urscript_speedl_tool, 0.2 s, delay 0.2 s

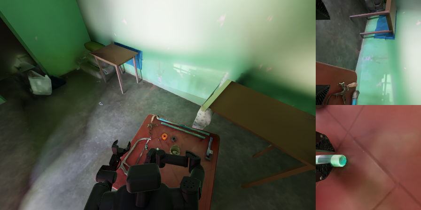R -79 1243 276, -20 90 -38, 88 0 -47, 20. L -292 1067 514, 12 27 96, 99 -1 -12, 108. Camera 1262, 1 75 67, 100 -2 0

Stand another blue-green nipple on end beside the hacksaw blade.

speedl(in_tool([-0.038, -0.003, -0.092, -0.01, 0.02, -0.03]), a=5) # right
rq_move(255) # right
speedl(in_tool([0.000, 0.000, 0.000, 0.00, 0.00, 0.00]), a=5) # left
rq_move(0) # left
